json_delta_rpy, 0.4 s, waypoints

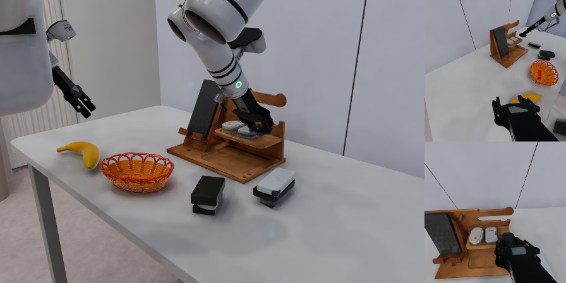R 492 -173 115, 64 -1 -77, -1 -100 0, 41. L 292 252 119, 44 -37 -82, -65 -76 0, 61. Camera -152 -612 371, 69 63 -35, 67 -74 0

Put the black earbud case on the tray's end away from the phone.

{"right": {"position": {"x": 13.7, "y": 0.9, "z": -8.9}, "rotation": {"roll": 0.3, "pitch": 0.0, "yaw": 0.0}, "grip": 0.43}, "left": {"position": {"x": 0.1, "y": -0.2, "z": -0.3}, "rotation": {"roll": -0.3, "pitch": 0.0, "yaw": -0.1}, "grip": 1.00}}
